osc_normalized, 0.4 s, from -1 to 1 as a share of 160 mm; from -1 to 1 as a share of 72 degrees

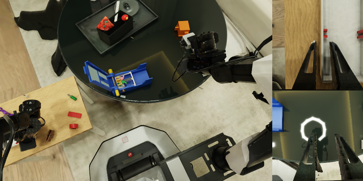R 389 -340 157, 59 -1 -81, -2 -100 0, 25. L 373 388 23, 2 65 -76, 100 0 2, 20. Camera 157 -33 742, 31 -13 -94, -39 -92 0

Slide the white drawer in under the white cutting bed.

[0.000, 0.000, 0.000, 0.000, 0.000, 0.000, 0.52, -0.002, 0.001, -0.001, -0.001, -0.002, 0.000, 1.00]
